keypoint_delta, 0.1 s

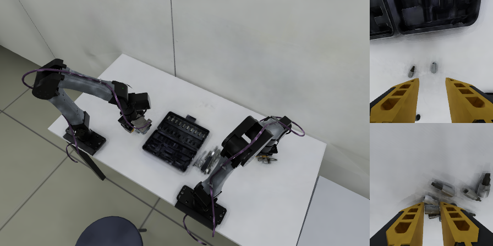R 335 1023 461, 0 100 0, 100 0 0, 24. L -229 981 589, 7 100 2, -59 6 -80, 42. Camera 1035, 0 85 52, 100 0 0

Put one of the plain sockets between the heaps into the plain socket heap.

R499508499498499495489501495 L503507500517501504516497493
